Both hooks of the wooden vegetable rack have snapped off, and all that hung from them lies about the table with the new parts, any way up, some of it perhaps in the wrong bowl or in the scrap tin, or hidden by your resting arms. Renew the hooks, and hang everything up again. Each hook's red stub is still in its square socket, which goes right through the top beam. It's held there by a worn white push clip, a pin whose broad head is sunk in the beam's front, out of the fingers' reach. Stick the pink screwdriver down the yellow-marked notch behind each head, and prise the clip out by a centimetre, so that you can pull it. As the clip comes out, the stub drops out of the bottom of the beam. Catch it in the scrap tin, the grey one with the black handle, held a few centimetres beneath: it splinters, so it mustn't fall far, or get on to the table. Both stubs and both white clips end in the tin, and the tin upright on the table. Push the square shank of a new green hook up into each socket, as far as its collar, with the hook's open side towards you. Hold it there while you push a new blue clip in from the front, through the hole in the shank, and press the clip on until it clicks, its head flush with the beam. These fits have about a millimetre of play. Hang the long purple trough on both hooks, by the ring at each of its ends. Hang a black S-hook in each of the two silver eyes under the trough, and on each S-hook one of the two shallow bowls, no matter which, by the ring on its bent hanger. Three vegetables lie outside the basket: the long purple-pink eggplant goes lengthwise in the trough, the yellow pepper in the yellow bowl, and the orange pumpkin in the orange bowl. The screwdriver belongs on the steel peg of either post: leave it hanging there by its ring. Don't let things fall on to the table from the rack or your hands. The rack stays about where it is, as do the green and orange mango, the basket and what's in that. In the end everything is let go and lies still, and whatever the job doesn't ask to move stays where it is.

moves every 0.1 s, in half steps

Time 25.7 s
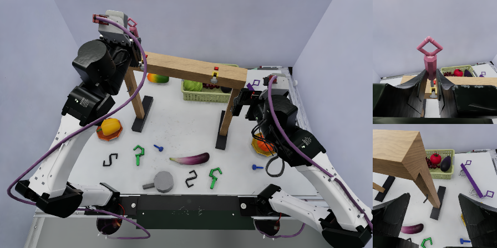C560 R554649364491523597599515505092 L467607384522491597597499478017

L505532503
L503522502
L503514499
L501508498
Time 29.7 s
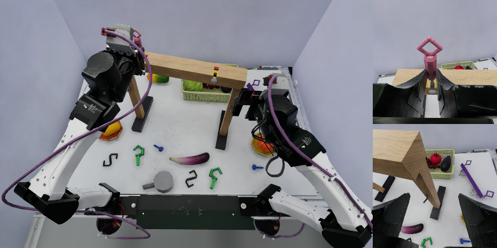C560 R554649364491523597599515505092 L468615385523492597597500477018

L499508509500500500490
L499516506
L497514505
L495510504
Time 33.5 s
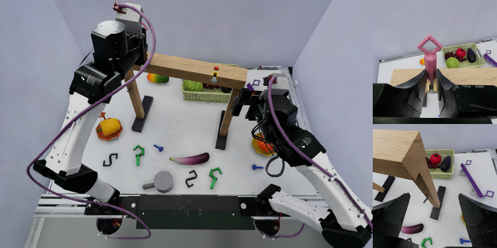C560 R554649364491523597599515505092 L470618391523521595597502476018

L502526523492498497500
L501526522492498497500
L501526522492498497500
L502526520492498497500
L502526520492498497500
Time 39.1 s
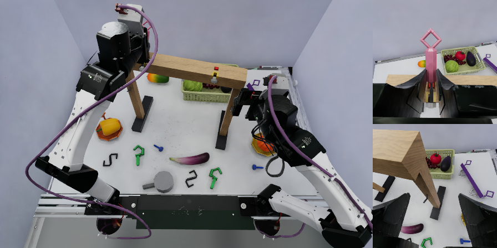C560 R554649364491523597599515505092 L470621396523518596597499477018

L501460506519498496490
L503456502521498497490
L501446494524498496490
L497436486525498497490
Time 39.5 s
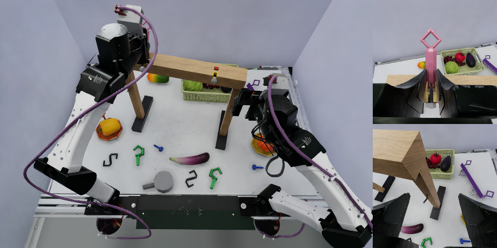C560 R554649364491523597599515505092 L470621396523517596597499476018

L492426479527496495490
L490416470528498494490
L490418470529498492490
L490418470527498491490
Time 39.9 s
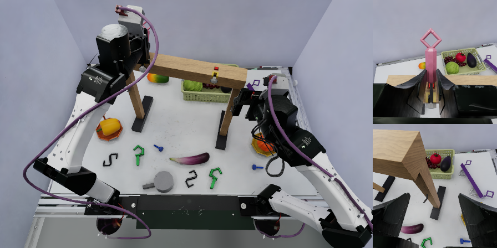C560 R554649364491523597599515505092 L471621396523516596597501476018

L488418471527498491490
L486418473525498490490
L486418473525498490490
L486418473524498492490
L486418473524498492490
L486418473525498490490
L486418473525498490490
L486418473525498490490
L486418473524498492490
L486418473524498492490
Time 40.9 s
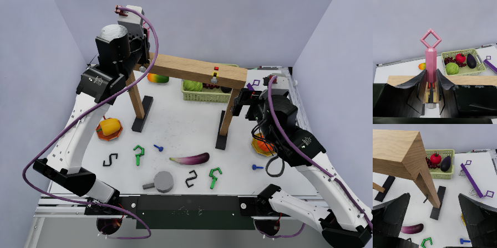C560 R554649364491523597599515505092 L471620396523515596597500476018

L486422473524498492490
L487426475523498493490
L487428475521498492490
L489434476520498494490
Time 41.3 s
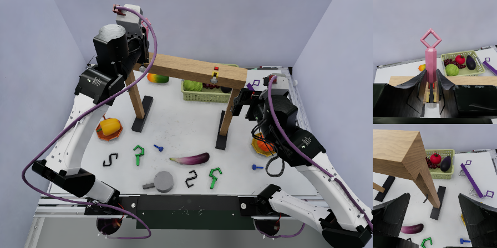C560 R554649364491523597599515505092 L470618395524513596597500476018

L488436478520498494490
L489436479520498494490
L489438479519498493490
L489440479518498495490
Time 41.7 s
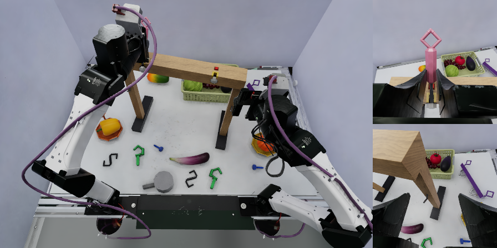C560 R554649364491523597599515505092 L470618395524512596597500476018

L489442479518498495490
L489442479518498495490
L489442479518498495490
L489442479518498495490
L489442479518498495490
L489444479516498493490
L492454483513498494490
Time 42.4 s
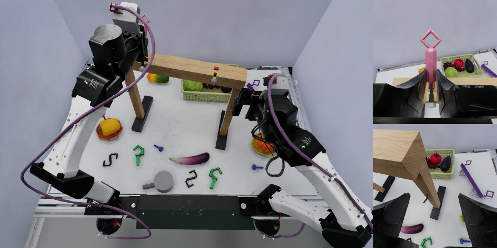C560 R554649364491523597599515505092 L470613393524507597597500476018

L494468491509498496490
L497486498
L499496502
hold
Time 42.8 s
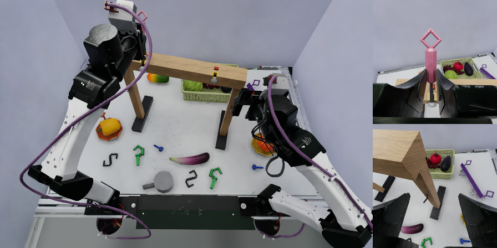C560 R554649364491523597599515505092 L469611392524504597597499476018

hold
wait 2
R486508500498494515460 L526502488498506496490
R471516501495486530460 L555502476494512491490
R471516501495486530460 L553502476494512491490
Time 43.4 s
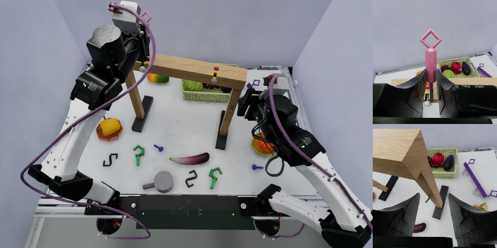C560 R553650364488524596598520507051 L474610390528503596596499472018

R471522501493486533482 L561506474490514489490
R468518501495484535488 L564520481486514489490
R468520501494484539500 L582530478484518488490
R469524500493484541500 L595538477481522488490
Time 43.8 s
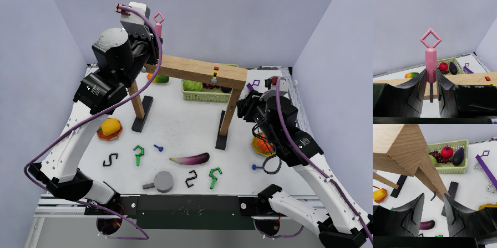C560 R551655365480526594594534511036 L484607384537501593593493463018

R471520498493482541500 L594542478481520488490
R472518496495482542500 L594542478481520488490
R475516494495482542500 L591542475482520487490
R476516490495480542500 L591542472482520487490
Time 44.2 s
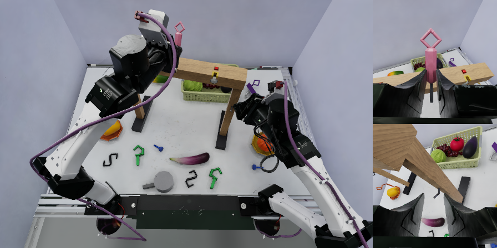C560 R549660365471527592586549513036 L497610378548503587587486452018

R477514488493480541500 L591542472483520485490
R478510486493478541500 L592552470482522487490
R476508485493478541500 L593560469482524487490
R476508485493478541500 L592562463481524488490
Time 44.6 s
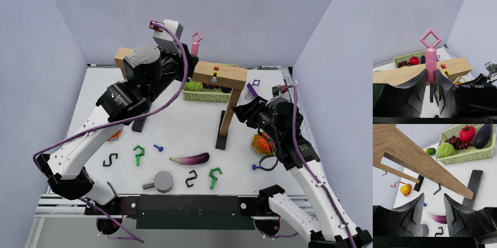C560 R549664364462526589576564514036 L509613371558504581580478444018

R477506483494476539500 L587560455483526485490
R480504483494476539500 L582550445486528482490
R482502484495476537500 L577550442487530480490
R480500483495476537500 L566544435486532477490
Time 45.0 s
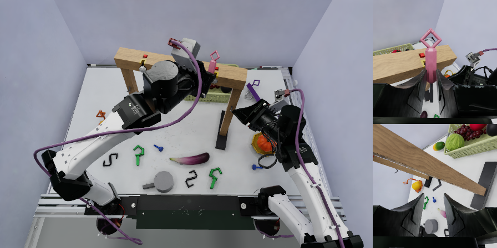C560 R549667363452523585563576515036 L522623364568506573571471436018

R478500482495474537500 L560538434486534473490
R478498482497476536500 L556536434488534471490
R478500479497474536500 L555544438487534468490
R476500478497474536500 L557552443487536468490
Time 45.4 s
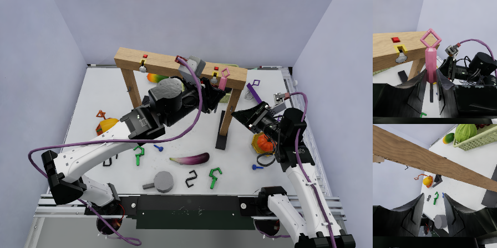C560 R547670362442518579549586516036 L529631355578502562558461428018

R479500477495474535500 L552556450486534470490
R483502475493474533500 L545560458484536469490
R484504473493472533500 L541562462484536469490
R486510473493472531500 L534560465484534469490
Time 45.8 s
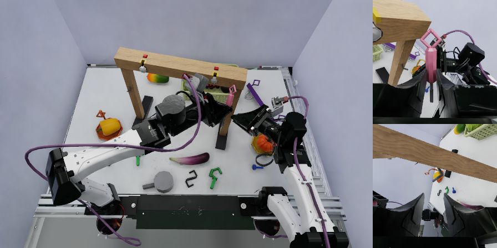C560 R546672359433512573533593516036 L536644350586497550542450424018

R490516468490472531500 L523562474483534471490
R497516463488470530500 L518566483481534469490
R500518462489472529500 L511574493481532474490
R505522463487474528500 L504590500476532478490
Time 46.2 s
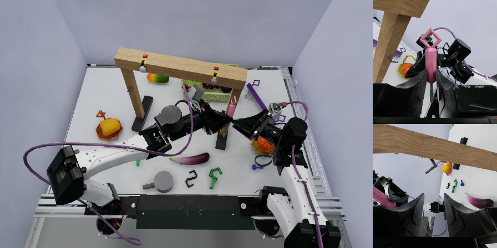C560 R547676356425506566519598512036 L538653347591489539525441424018

R506526461486476526500 L498596499471532482490
R506524464486480522500 L495584497473530483490
R487520480488484516500 L487578499467532484490
R467514496491488511500 L483576501463534484490
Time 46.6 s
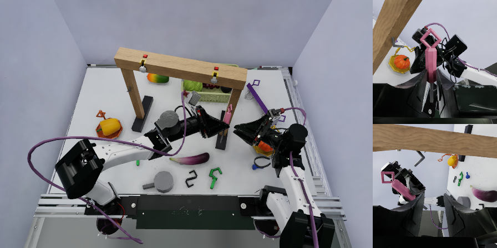C560 R548680353421503561508600506036 L537665349595486529512430429018

R467512503494490506500 L483560501469528490490
R477512502495494504500 L482560503462526493490
R493510503 L482554498458526492490
R498504499 L485546498464522494490
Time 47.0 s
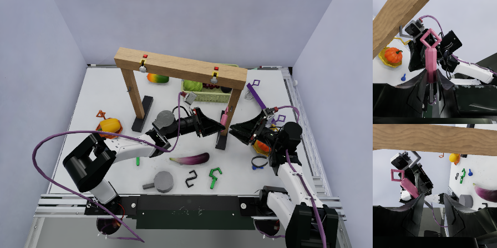C560 R544681354418503558506600503036 L535671350596483522500421439018

R497504498 L484556507456518498490
R496506495 L487554506451518500490
R496506495 L489550503442518499490
R496506495 L492552502436514500490
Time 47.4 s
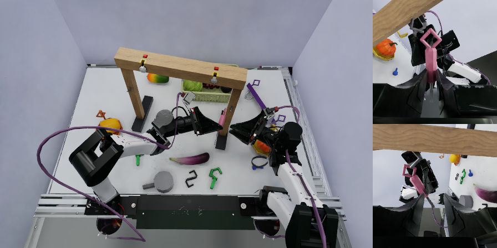C560 R544681354418503558506600504036 L534674351597484518494411455018

R496506495 L499550494433512501490
R496508495 L504544490436510500490
R496506495 L503540492447508502490
R496506495 L505542496456506503490
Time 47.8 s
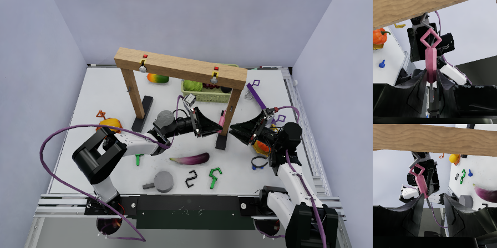C560 R544681354419503558506600503036 L534676351597485518490403477018

R496504495 L511542493462506504490
R496504495 L516544493464504505490
R496504495 L515542495466504505490
R496504495 L509534501473502505490
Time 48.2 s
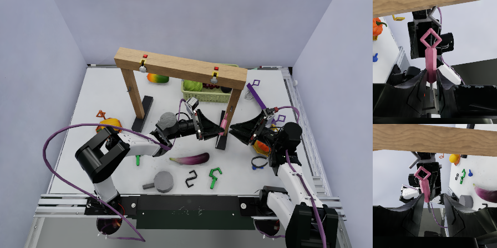C560 R544681354419503558506600503036 L536678349598487517489401488018

R496504495 L504532505480500506490
R498502496 L503528507485498505490
L501528506487500506490
L502528504489500507490
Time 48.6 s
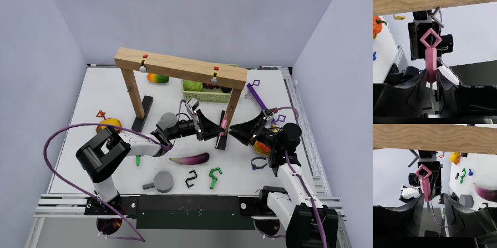C560 R544682354418503558506600503036 L536678350598487517489401491018

L502528504489500507490
L502528504489500507490
L502528504489500507490
L502528504489500507490
L502528504489500507490
L502528504490500505490
L502526504491500506490
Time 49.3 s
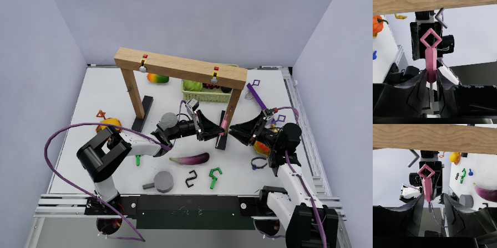C560 R544682354418503558506600503036 L536679350598489518490401494018

L501520503494500506490
L498512499
L498508499
L498506499
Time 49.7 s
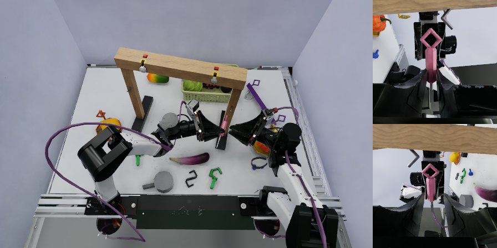C560 R544682354418503558506600503036 L536681350598490518491401495018

L498506499
L498506499
L498504499
L498504499
L498504499
L498504499
L498504499
L498504499
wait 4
R491496511500504500500
R486492519500508500500
